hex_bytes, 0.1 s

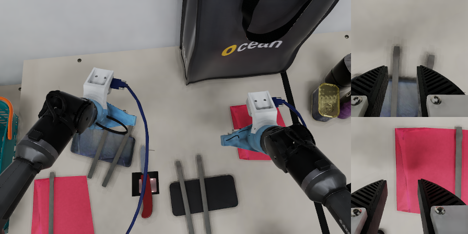R 176 670 188, -4 94 35, 99 0 10, 39. L -169 659 234, 5 95 31, 98 2 -20, 35. Camera 733, -1 94 33, 100 1 0

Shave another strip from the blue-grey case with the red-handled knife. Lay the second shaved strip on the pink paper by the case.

7756C47BF7EE83981076581D7D38218017F180DA4C
